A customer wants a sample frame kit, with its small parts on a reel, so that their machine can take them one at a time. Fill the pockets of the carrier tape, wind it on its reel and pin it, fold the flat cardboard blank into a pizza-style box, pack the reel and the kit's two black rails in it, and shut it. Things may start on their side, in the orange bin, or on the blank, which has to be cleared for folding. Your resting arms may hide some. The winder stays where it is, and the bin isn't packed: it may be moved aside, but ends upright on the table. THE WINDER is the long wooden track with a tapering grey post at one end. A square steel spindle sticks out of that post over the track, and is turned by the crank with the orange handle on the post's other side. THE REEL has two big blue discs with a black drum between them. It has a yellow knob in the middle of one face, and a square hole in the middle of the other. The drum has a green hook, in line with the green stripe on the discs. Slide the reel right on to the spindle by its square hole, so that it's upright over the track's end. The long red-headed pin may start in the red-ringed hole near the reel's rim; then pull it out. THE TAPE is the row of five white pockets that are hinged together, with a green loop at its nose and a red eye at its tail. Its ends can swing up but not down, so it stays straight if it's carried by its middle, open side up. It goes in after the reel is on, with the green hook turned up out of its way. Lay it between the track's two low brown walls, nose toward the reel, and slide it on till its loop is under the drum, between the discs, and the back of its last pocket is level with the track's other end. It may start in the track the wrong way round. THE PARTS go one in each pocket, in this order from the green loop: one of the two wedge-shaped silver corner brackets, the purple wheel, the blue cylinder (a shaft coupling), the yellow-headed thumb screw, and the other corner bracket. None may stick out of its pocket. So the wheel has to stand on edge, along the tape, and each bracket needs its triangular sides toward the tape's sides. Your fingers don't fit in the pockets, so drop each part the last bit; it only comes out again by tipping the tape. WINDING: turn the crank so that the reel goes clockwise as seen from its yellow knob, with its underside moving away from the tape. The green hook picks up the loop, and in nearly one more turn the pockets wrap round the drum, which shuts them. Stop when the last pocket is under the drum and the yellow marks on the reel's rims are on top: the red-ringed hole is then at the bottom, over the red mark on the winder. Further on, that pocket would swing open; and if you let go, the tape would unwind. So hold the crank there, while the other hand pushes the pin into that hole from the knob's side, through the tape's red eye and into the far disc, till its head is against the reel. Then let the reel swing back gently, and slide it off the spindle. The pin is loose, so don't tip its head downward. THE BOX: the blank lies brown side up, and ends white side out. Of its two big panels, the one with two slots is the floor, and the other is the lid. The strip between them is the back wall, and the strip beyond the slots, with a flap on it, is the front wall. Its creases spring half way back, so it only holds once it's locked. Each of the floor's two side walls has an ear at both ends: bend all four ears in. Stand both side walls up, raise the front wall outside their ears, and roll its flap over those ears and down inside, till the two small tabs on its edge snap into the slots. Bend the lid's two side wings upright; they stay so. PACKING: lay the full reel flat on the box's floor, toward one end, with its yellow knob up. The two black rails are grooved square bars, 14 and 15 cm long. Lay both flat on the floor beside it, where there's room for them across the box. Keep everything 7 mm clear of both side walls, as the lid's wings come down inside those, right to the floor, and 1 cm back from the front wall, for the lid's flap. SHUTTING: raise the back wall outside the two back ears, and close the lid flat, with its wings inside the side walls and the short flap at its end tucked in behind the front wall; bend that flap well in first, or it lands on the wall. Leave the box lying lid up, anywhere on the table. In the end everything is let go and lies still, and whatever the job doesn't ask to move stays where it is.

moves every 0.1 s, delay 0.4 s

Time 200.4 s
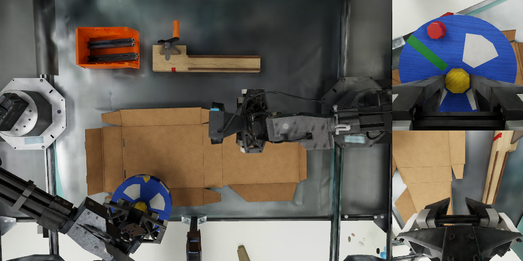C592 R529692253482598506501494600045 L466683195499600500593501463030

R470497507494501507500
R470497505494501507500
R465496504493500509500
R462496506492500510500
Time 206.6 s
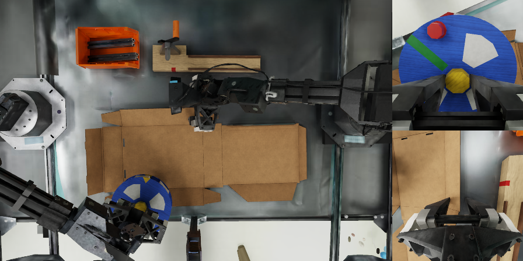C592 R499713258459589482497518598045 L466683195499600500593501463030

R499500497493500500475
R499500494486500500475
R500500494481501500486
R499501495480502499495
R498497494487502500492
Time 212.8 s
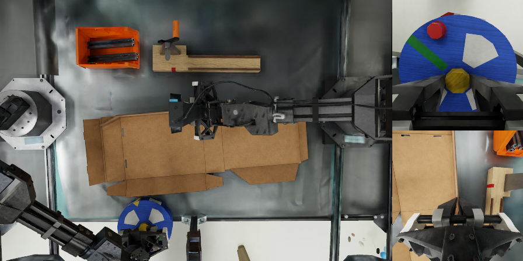C592 R498707258457590506497492600003 L465703174500600500599500514030

R502506501 L506482521
R502506501 L507482524
R502506501 L506486524
R502506501 L505489522
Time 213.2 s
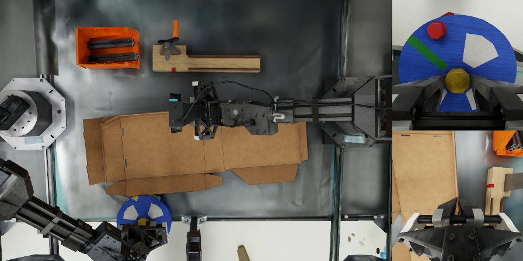C592 R498707258457590506497492600003 L465702178499600500599501513030

R502506501 L504492520
R502506501 L503493515
R502506501 L503494514
R502506501 L502494514
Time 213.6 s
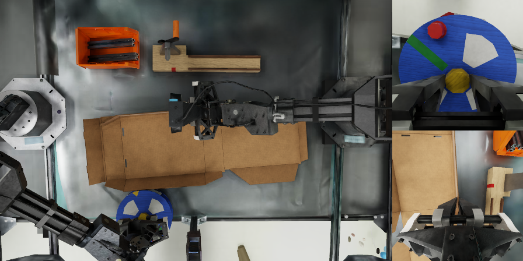C592 R498707258457590506497492600003 L466698183499600500599501514030

R502506501 L502494515
R502506501 L503495516
R502506501 L503495514
R502506501 L503495512
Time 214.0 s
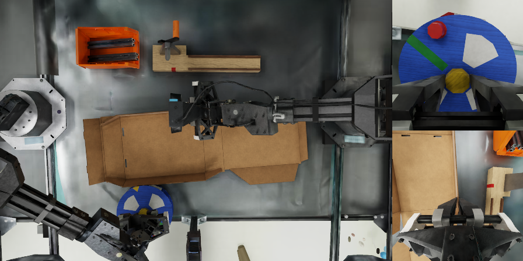C592 R498707258457590506497492600003 L466698186499600500599501514030

R502506501 L503495511
R502506500 L503495510
R502506500 L503495510
R502505500 L504495509
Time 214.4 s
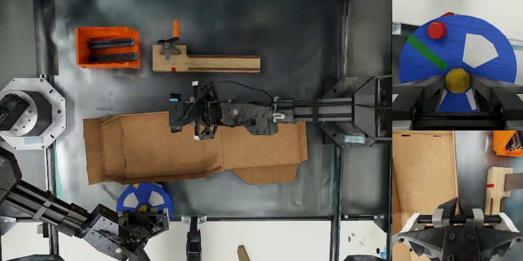C592 R498707258457590506497492600003 L466698188499600499599501513030

R502506500 L504496508
R502506500 L504498507
R502506500 L502500505
R502506500 L501500503
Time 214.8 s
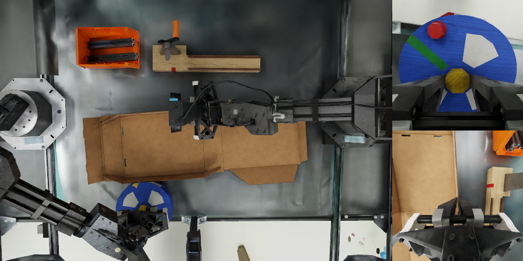C592 R498707258457590506498492600003 L466697188500600499599501514030

R502506500
R502506500
R502506500
R502506500
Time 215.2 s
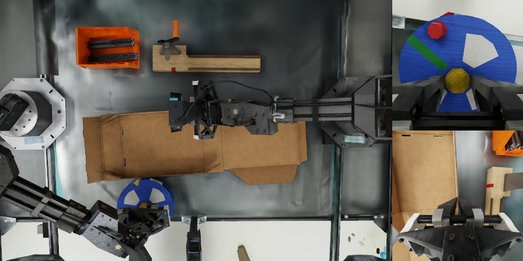C592 R498707258457590506498492600003 L467696190500600499599500515030

R502506500
R502506500
R502506500
R502506500 L499505500
R502506500 L499510500500502500490
R502506500 L499512499
R502506500 L499514498
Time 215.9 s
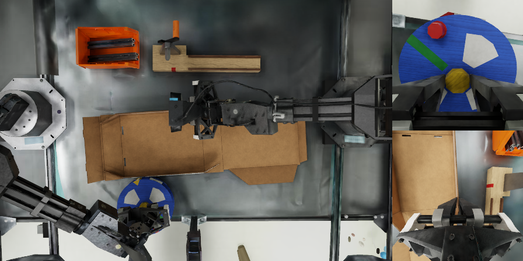C592 R498707258457590506498492600003 L467697190500600500599500515030

R502506500 L498513497
R502506500 L497514496
R502506500 L497516496
R502506500 L497515496
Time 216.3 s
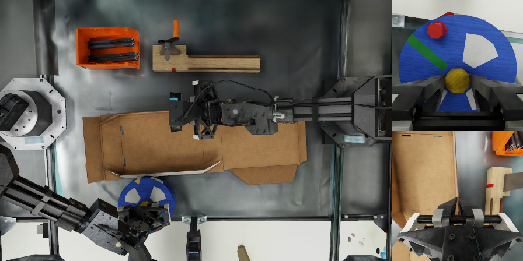C592 R498707258457590506498492600003 L467698191502600499599498513030

R502506500 L496515495
R502506500 L496516495
R502506500 L495515495
R502506500 L495512496
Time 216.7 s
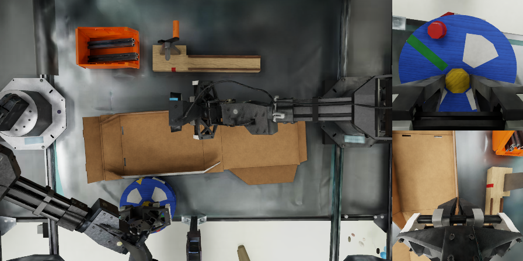C592 R498707258457590506498492600003 L468700190503600499599497513030

R503506500 L495510496
R503506500 L495509497
R503506500 L495509497
R503506499 L495507497
